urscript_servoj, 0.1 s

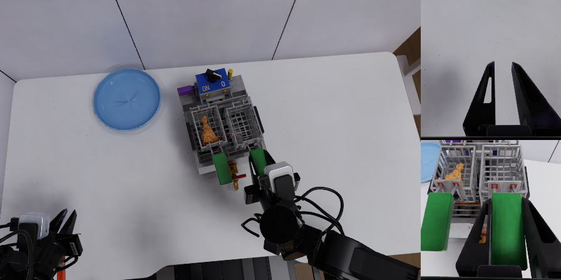R joints 60 86 -60 1 -47 21, 288 -91 240, 92 16 -35, 17 -99 0, 28. L joints 7 54 -43 26 -12 11, 216 320 179, 76 -12 -64, -15 -99 0, 17. Camera 168 20 837, 27 -3 -96, -10 -100 0
servoj([1.0392, 1.5058, -1.0551, 0.0209, -0.8144, 0.3654]) # right
rq_move(179) # right
servoj([0.1170, 0.9373, -0.7437, 0.4476, -0.2100, 0.1839]) # left
rq_move(209) # left

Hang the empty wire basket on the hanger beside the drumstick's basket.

servoj([0.9964, 1.5371, -1.1447, 0.0717, -0.7660, 0.3571]) # right
rq_move(255) # right
rq_move(211) # left
